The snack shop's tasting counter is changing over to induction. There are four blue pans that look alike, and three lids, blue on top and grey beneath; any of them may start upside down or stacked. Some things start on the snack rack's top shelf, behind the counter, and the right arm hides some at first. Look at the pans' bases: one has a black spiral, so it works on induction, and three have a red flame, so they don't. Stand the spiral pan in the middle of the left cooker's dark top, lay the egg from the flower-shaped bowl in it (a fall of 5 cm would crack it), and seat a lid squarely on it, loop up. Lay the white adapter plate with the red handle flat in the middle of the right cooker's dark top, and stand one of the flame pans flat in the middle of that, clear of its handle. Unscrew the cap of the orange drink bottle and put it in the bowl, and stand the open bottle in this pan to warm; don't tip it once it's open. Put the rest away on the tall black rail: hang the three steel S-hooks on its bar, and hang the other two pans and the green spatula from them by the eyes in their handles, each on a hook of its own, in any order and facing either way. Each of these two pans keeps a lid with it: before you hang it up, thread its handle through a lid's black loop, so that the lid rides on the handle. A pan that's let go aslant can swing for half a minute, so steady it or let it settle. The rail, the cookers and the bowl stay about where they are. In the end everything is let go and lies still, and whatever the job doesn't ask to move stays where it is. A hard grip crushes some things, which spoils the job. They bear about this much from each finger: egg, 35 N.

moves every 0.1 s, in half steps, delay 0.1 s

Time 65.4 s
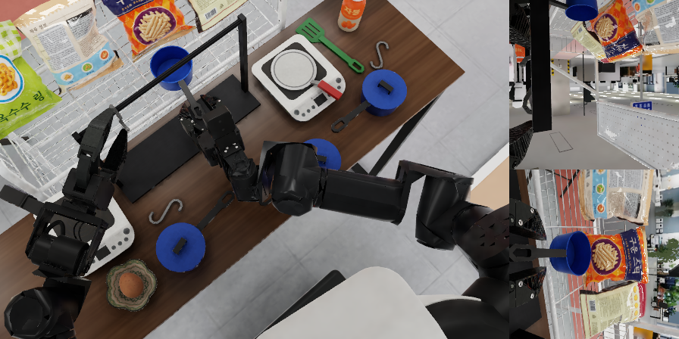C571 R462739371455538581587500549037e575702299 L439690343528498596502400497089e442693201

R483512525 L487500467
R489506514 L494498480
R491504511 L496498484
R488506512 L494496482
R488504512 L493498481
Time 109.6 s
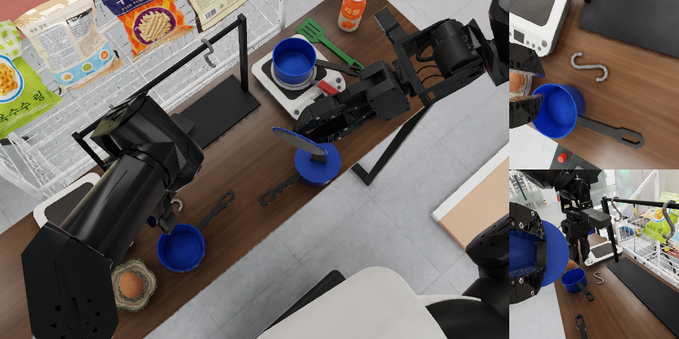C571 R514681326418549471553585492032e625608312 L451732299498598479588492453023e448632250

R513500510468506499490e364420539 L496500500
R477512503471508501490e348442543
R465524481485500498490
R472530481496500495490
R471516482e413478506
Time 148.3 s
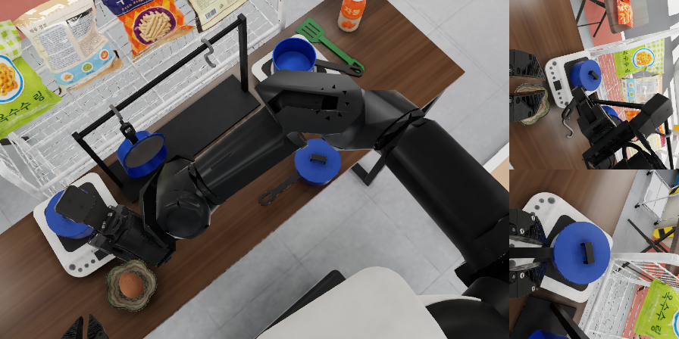C571 R420734301447581525543501590025e525646318 L427706257479557579597500525013e447632127

R503502499
hold
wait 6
R513472494
R526444488
R521428485501498503507
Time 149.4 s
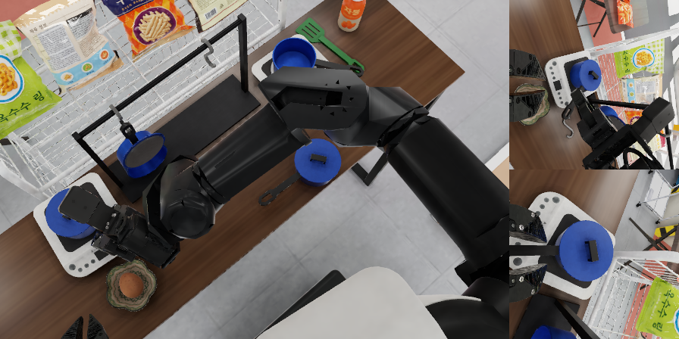C571 R423731300448581525543500590029e527645320 L427706257479557579597500525013e447632127

R518428485500496504507
R489458503501488510519
R464486520503484514517e510508506
R467502527505488510512e505518503
R482502517501496505505
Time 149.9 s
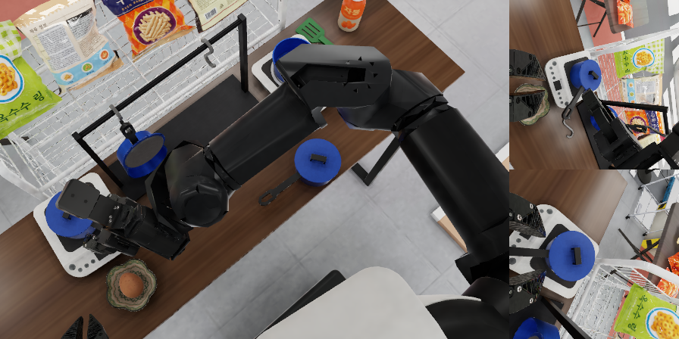C571 R421721300440577522535501594046e531641324 L427706257479557579597500525013e447632127

R484500511501496505500
R480500514503494507500
R483502516501494505500
R486502512501494505500
R487502513
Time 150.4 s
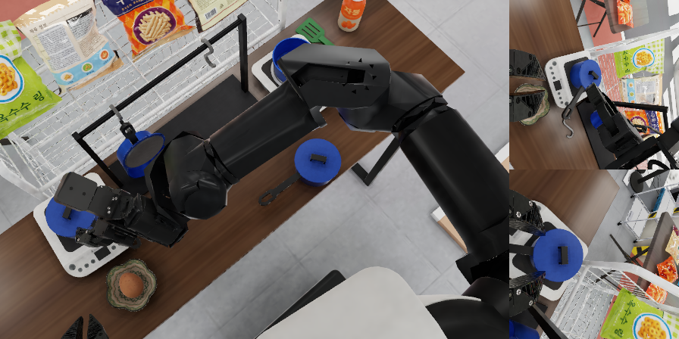C571 R416721303434573519530501596049e531643324 L427706257479557579597500525013e447632127

R488502512501496503500
R486500508502494504500e503514499
R488502509502496504500e503516499
R493502508
R497498505
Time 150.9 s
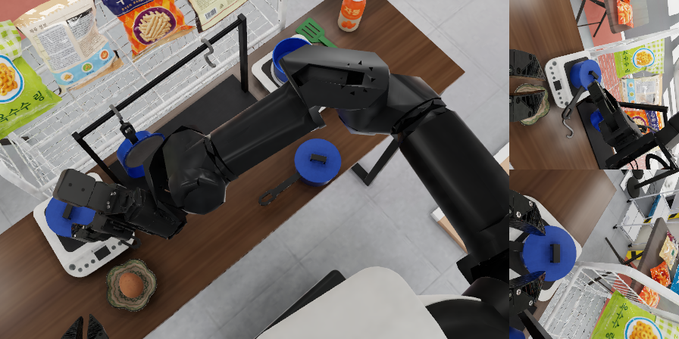C571 R414722305431570518526500597049e532645324 L427706257479557579597500525013e447632127

R498498503
R499498502
R499496502
R499496502
R499498502
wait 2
R486512503
R475524506500498500500
R476530502
R489520503
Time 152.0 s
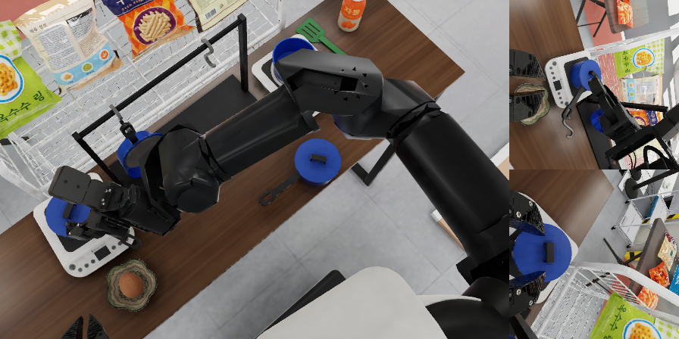C571 R410724306430570517525501597049e530646323 L427706257479557579597500525013e447632127

R491516499499498497500
R488516500
R488516500
R491516499e493520489
R492516498e495522490
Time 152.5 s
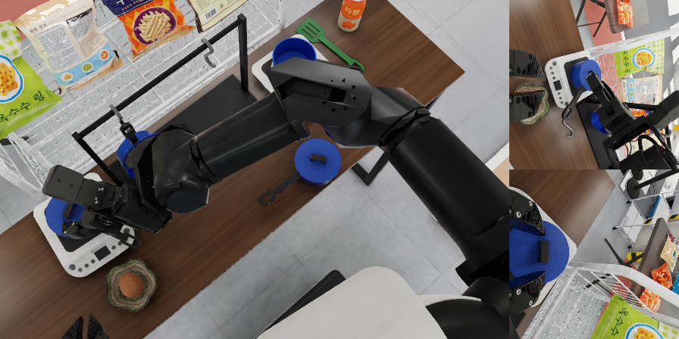C571 R407727307431570517525501597049e527647320 L427706257479557579597500525013e447632127

R490514497501498498500
R489510496
R494508499
R498506499500500500460
R502506497498500499460
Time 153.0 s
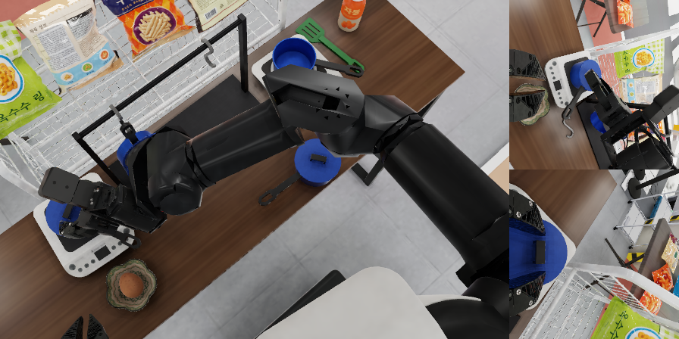C571 R405729308431571517524501597045e525650318 L427706257479557579597500525013e447632127

R500504496498498499460
R501502498501500498469
R501502498501500498469
R501502498500500500469
hold
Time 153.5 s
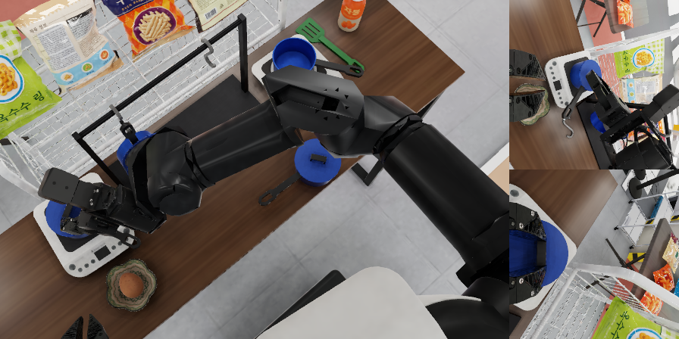C571 R405730307431571517524501597032e525650318 L427706257479557579597500525013e447633127

hold
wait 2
R504472498 L505516508490492497526
R509442496 L510532515482486491526
R503430499 L518524525485492491519
R524450491 L510524522485490491521
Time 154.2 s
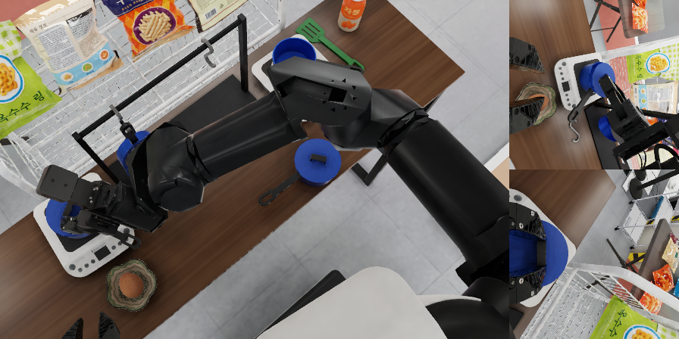C571 R407724307432571516524501597032e527647320 L429711258477565573595498532034e441635132

R554472481502502501490 L506528520482488491516
R561482476 L511528521483490490511
R561484472497500501490 L508526521483488490505
R565486478499502502490 L508528521482488491500
R565488481499504502490 L510528522483488490500
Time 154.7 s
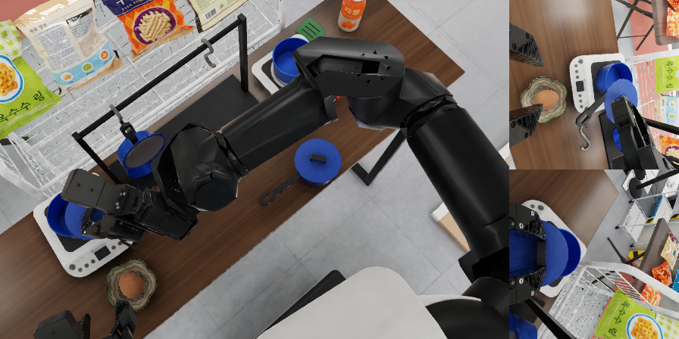C571 R421718303432571518526500597032e537645328 L431719263476578557590496544052e429642146

R566488484 L511530521483488490500
R567486494499504502490 L509530520482488491500
R567486498 L511530521483488490500
R565488504500504500490 L511532521483488490500
R564486518 L509532520480486490500
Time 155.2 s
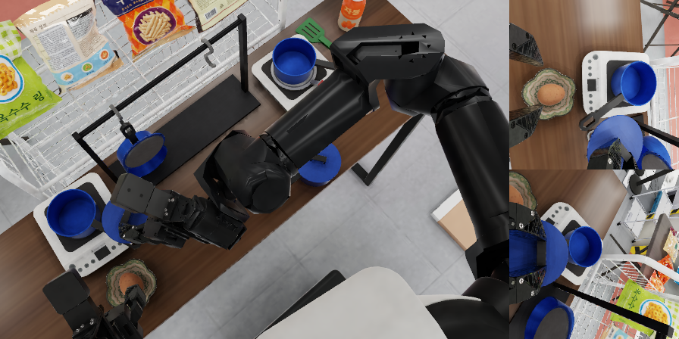C571 R439716302433571521530500595032e551646334 L433727267478589540584496554052e421648163

R558486521499504502490 L510530518482488491500
R536490515 L506518513490494494500
R523492516502502501490 L505516508491494495500
R519492523502504501490 L503516507491492495500
R517492529 L506516509491494495500e495496532
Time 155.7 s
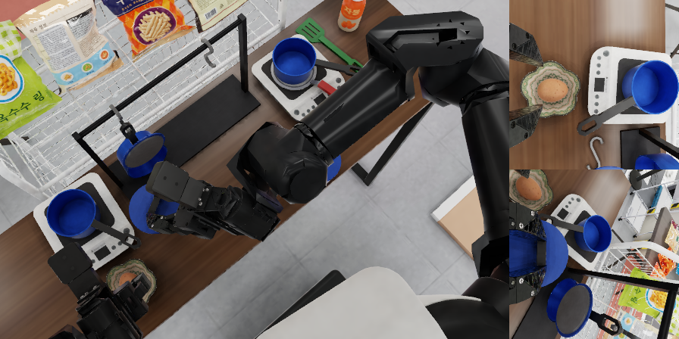C571 R450714306433571522532501595032e562645337 L435732270481594527579498562052e418651175

R514492523 L503514507492496498500e495494527
R512492519 L500508507494496499500
R508494514 L501508505495496497500
R506494513500502500490 L501508503
R506494513 L501508503497498498500
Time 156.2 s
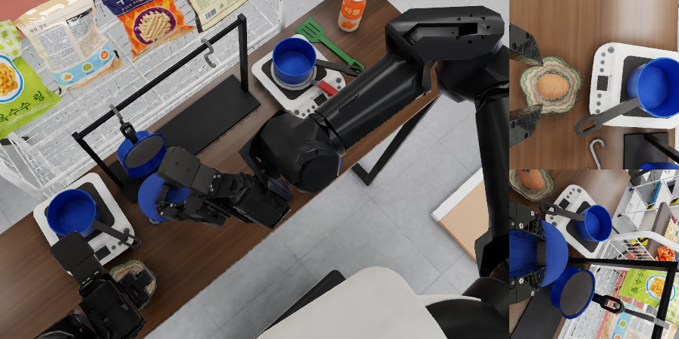C571 R454713311434571523534501594032e567643338 L436735272483596521576499565052e417651181

R508492514 L502508504495496497500
R506492513 L502508504
R502494508 L501504503
R498496503 Le499492506
R497496501 Le499492506
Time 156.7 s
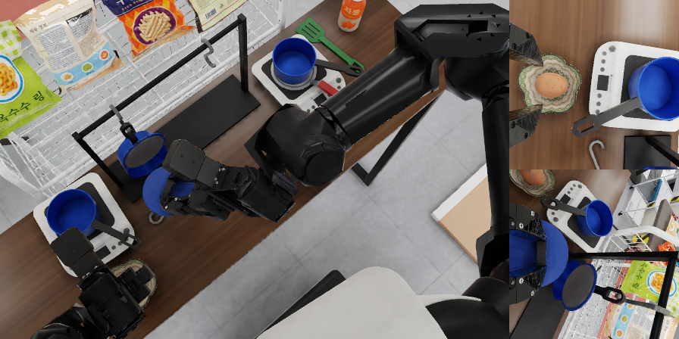C571 R455713314434571524534501594032e570643338 L436736272484597519575500566052e417652183

R499496502
R499496502
R499496502
R497496501
R499496502
hold
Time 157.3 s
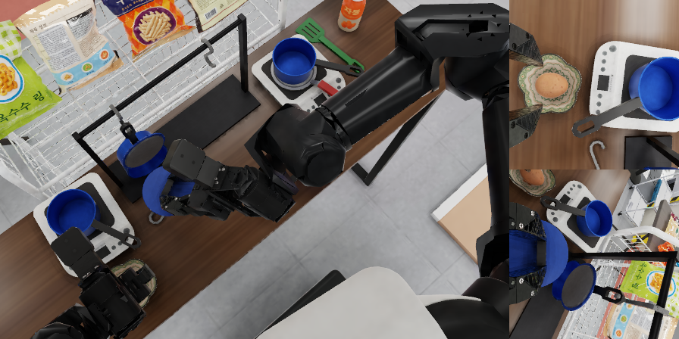C571 R455712314434571524534501594032e570643338 L436736272484597519575500566052e417651184

hold
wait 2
L498518503
L495532504
L495534501
L496520500
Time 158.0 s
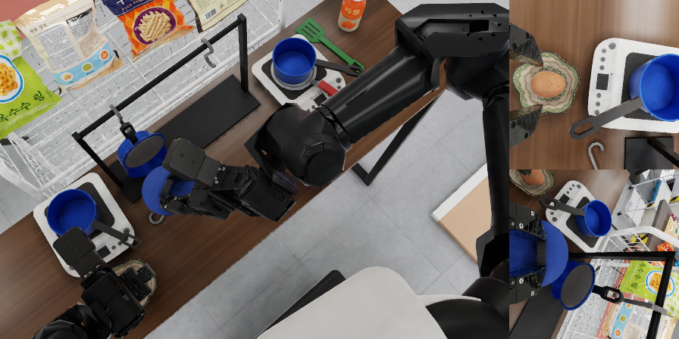C571 R455712314434571524534501594032e570643338 L436740273484597519575500566052e417652185

L497516501
L496518500
L497520501
L496518500
L497516501
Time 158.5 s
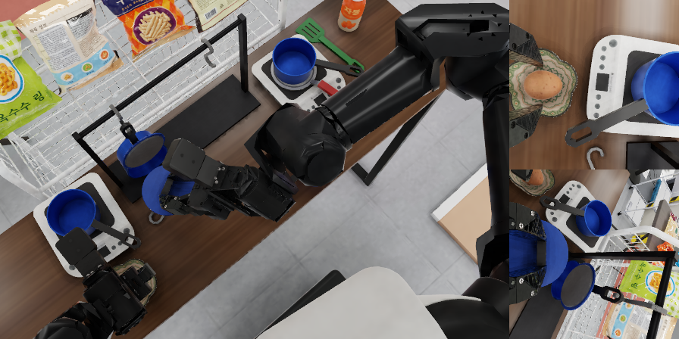C571 R455712314434571524534501594032e570643338 L435744274484597519575500566052e417653186

L496518500e499498509
L497516501
L496506500499500502495
L497502501499500502495
L498500499499498502493
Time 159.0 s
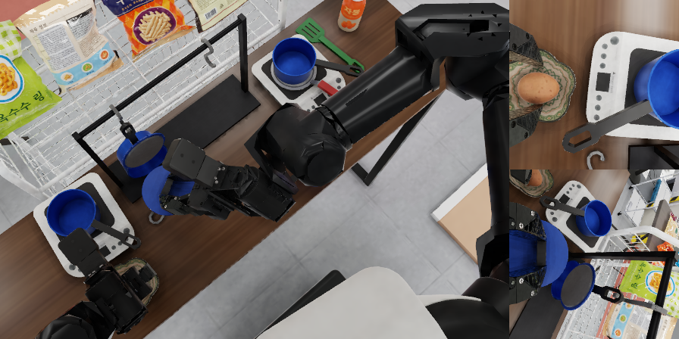C571 R455712314434571524534501594032e570643338 L435747274484597519575500566050e417653187

L497500498499498502493
L499500497500500500493
L501502498500500500493
L498502499500500500493
L498500499500500500493
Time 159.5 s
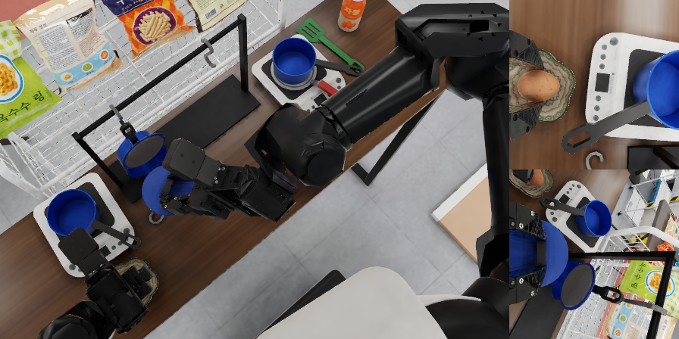C571 R455712314434571524534501594032e570643338 L434747274483597519575500567041e417653188

L500500500500500500493
L500500500500500500495
L498500499500500500495
L498500499500500500506
hold
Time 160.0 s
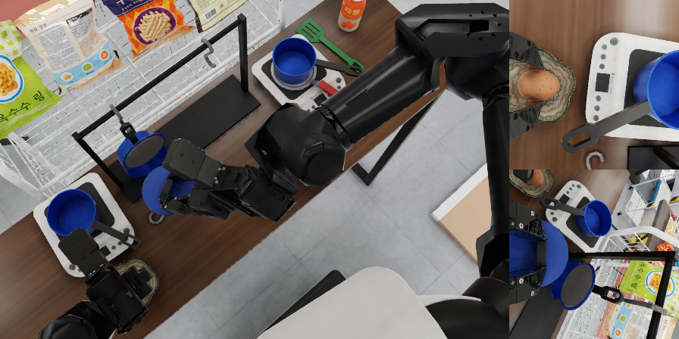C571 R455712314434571524534501594032e570643338 L434747274483597519575500566039e417653188

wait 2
L500464500
L499426502
L484406526502496501500
L472410539502494501500
L465432551503492502500
L460450555503490502500e497462540
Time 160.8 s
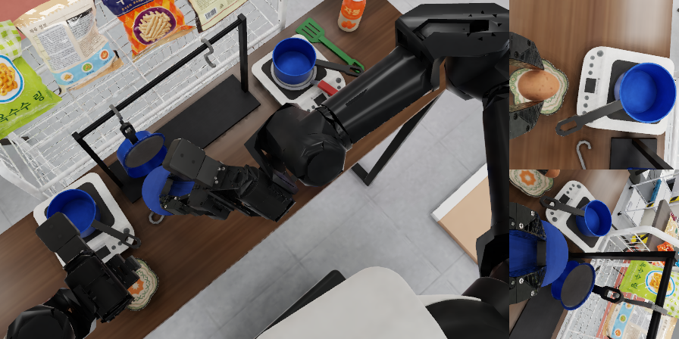C571 R455712314434571524534501594032e570642338 L431730277483597517572501569039e416647189

L464464548502492501500e498462541
L457474551502490501500
L455486555500488500500
L459490552500490500500
L461492553502490501500
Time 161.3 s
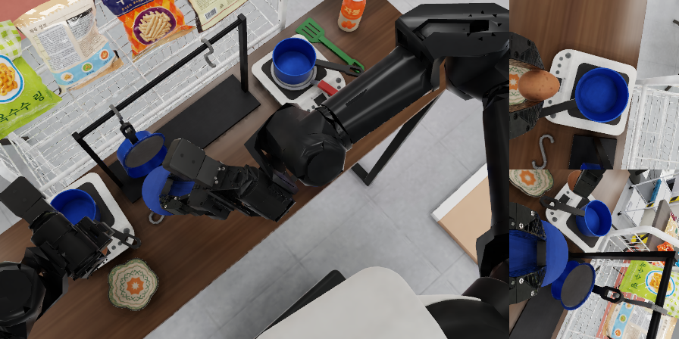C571 R455712314434571524534501594032e570642338 L420724290481597515566501575039e416641200

L459494557502490501500e510482553
L463496553501490498500e513482552
L474494531500494500500
L481496524502496501500
L482496526502496501500
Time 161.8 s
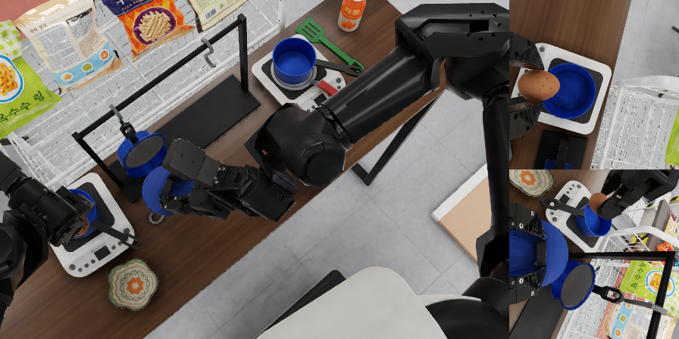C571 R455712314434571524534501594032e570642338 L411723301480597514560500580039e419639211

L482496526500494500500
L487498522
L489498519
L492498516500498500500
L493498515
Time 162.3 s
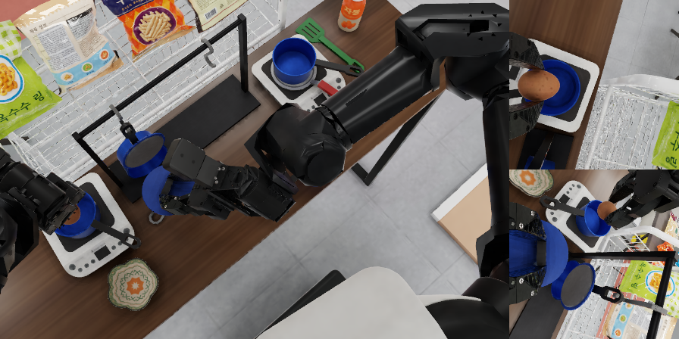C571 R455712314434571524534501594032e570642338 L407723306479597514557500582039e421639216

L494498513500496500500
L493500512
L496500511
L499500506
L502500504
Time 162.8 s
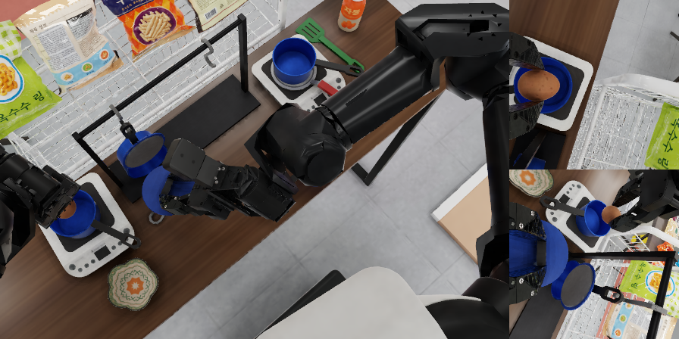C571 R455712314434571524534501594032e570642338 L405723308479597513555501583039e422639219

hold
hold
L503500502
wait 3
L497518501
L495538501
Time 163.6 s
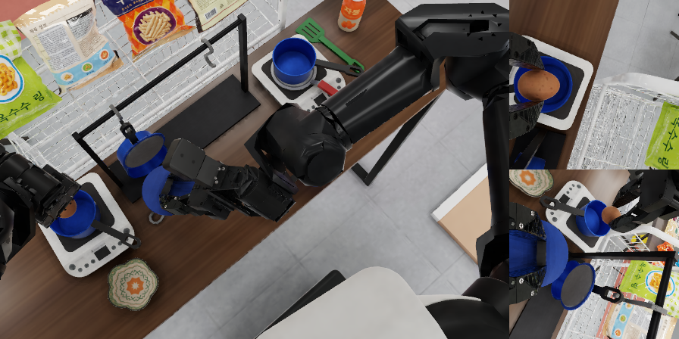C571 R455712314434571524534501594032e570642338 L405723309479597514555500583039e422639219

L495546497
L498540496
L498528499
L497522498
L497520501
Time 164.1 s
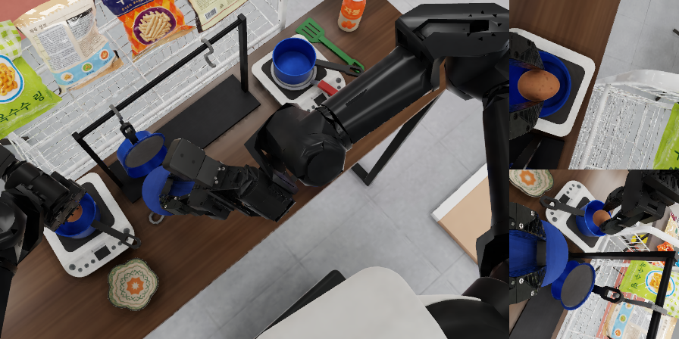C571 R455712314434571524534501594032e570642338 L405732309479597513555500583039e423643221

L498520499
L498512499
L497510498
L497512501
L498516499
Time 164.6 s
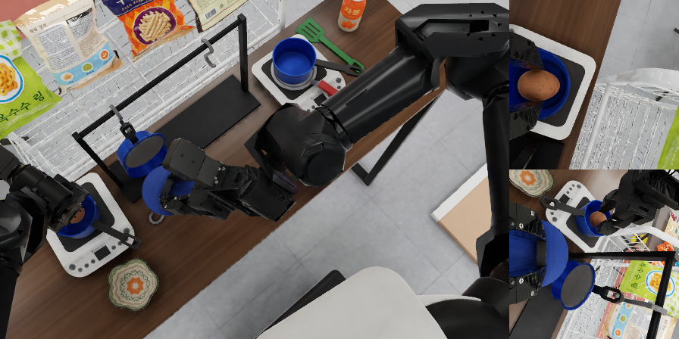C571 R455712314434571524534501594032e570642338 L405736309479597514555500583039e423644221

L498514499
L497508498
hold
L497500501500500500514
L497500501500500500507
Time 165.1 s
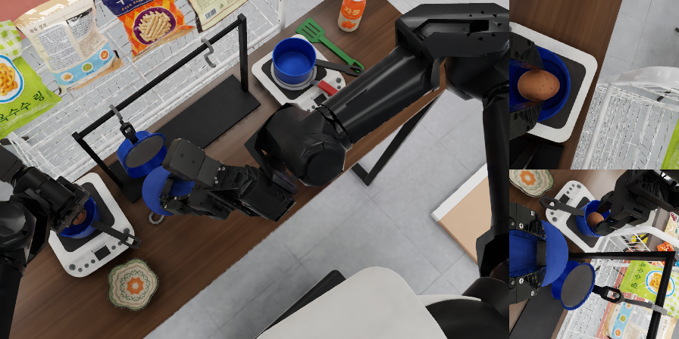C571 R455712314434571524534501594032e570642338 L405738309479597513555500583040e424646222

hold
hold
hold
hold
hold
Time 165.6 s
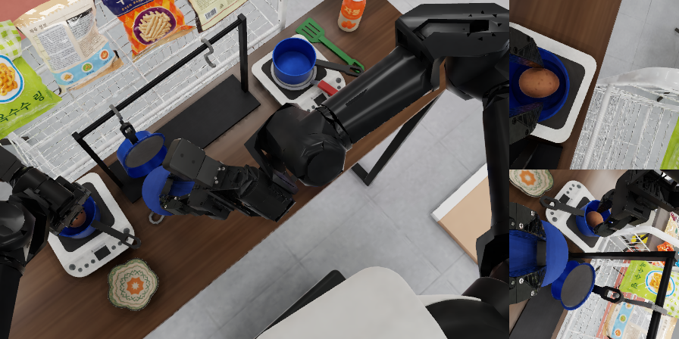C571 R455712314434571524534501594032e570642338 L404738309479597513555500583047e423645221

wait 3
L505470496
L511442493
L507438500
L510444487507504504500
L516442470509508508500
L513448471508508507500
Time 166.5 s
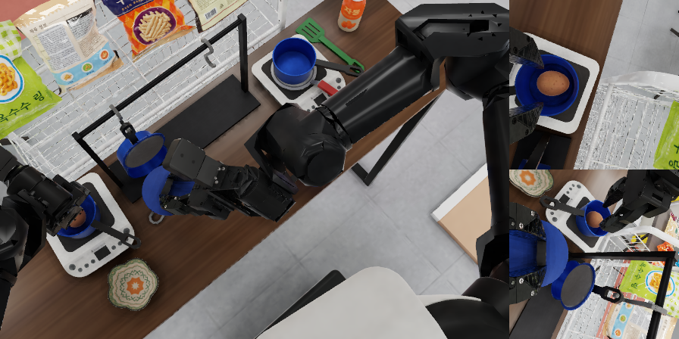C571 R455712314434571524534501594032e570642338 L408727305478596516557500582047e420641215

L517462464514516508500
L520472447520522514500
L513484459512514507500
L518484462512516507500
L519478449520522514500
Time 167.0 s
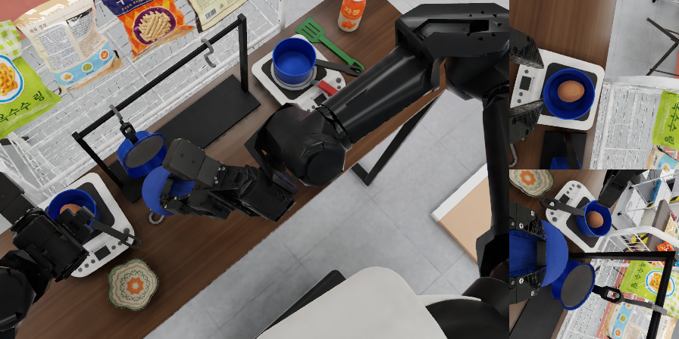C571 R455712314434571524534501594032e570643338 L412719296473592530568496573047e416639195

L512486461512512507500
R481508477500496500490 L511490470509510505500
R462514454500492500490 L513486466513514510500
R455520440500488500490 L516486454513516510500
R473514467500492500490 L513494471507510504500
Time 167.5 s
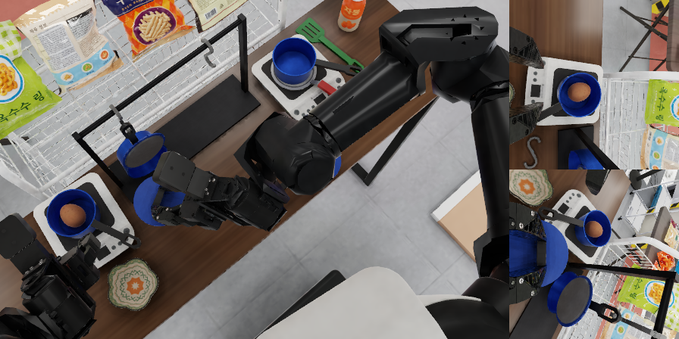C571 R450714308433571521530500595032e564644337 L415715286471584545579494561047e417639176

R465514481500494500490 L510494471509508505500
R442516484500492500490 L515488464514514508500
R434520474500488500490 L516490454514516508500
R461512491500494500490 L510494471506508506500
R459512498500494500490 L510494471506508506500
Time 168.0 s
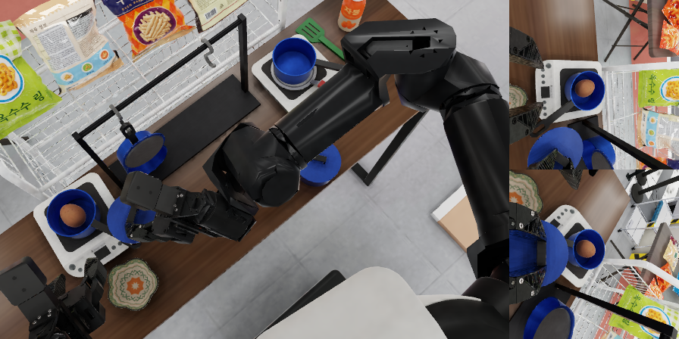C571 R438717302431570516523501597032e552645334 L419713278471577557585494552047e421640159

R441516502501492498490 L516488465512514507500
R429514501501490498490 L517490452514514508500
R457508505 L511494470509508505500
R458508515502498501490 L510494471506508506500
R441512513500494500490 L516488465511514509500
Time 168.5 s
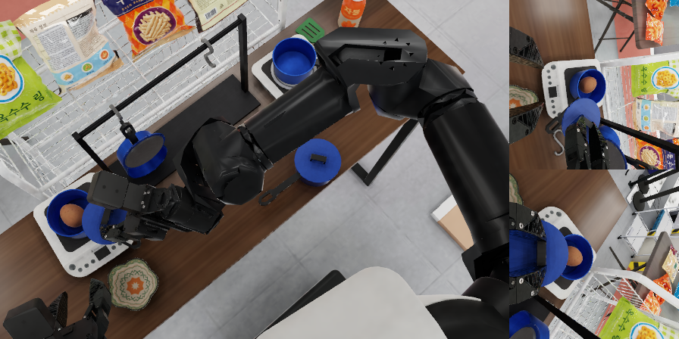C571 R426719302430571511516501599032e542645331 L422710270473570566591495542047e429641145

R434512516500494500490 L516490458512514507500
R456506518 L511494470507508504500
R467508515503498499490 L507494476507506504500
R466508510 L511494478509508505500
R468506511500496500490 L507496476507506504500
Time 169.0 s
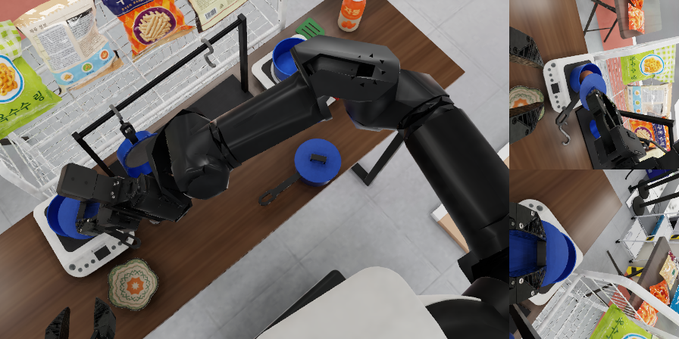C571 R413721305430571508512501599032e534644326 L425707263477562575595498531047e440641133

R475504511 L509496482503506502500e534512474
R479504511 L506496487503504502500e529512480
R482504503 L501492494505502503500
R485504502503498499490 L502494492503502502500
R485504505 L505496491503502502500
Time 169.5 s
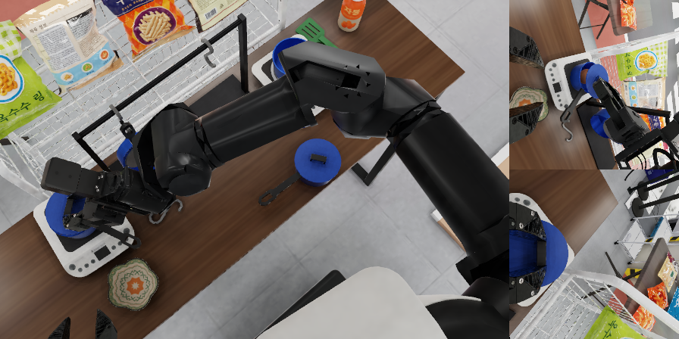C571 R408722307430571507511501599032e529644323 L426707259478559578596500527047e448642127

R485504505 L505496491503502502500
R485504505500498500490 L506498490503504502500
R492504502 L503498495
Re501510498
hold
